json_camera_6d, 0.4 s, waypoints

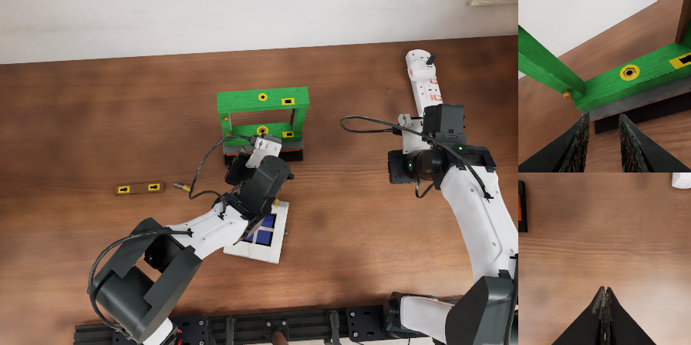R 307 -13 824, -3 1 100, 100 -7 3, 0. L -27 -45 879, -13 -61 78, 90 26 35, 30. Camera 909, -1 -36 -93
{"right": {"position": [0.307, -0.013, 0.824], "rotation": [-0.075, -0.997, 0.010, 0.997, -0.075, 0.026], "gripper": 0.000}, "left": {"position": [-0.027, -0.045, 0.879], "rotation": [0.415, -0.746, -0.520, 0.901, 0.257, 0.350], "gripper": 0.030}}

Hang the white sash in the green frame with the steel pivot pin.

{"right": {"position": [0.307, -0.013, 0.824], "rotation": [-0.075, -0.997, 0.010, 0.997, -0.075, 0.026], "gripper": 0.000}, "left": {"position": [-0.056, -0.020, 0.870], "rotation": [0.741, -0.647, -0.179, 0.649, 0.623, 0.436], "gripper": 0.030}}
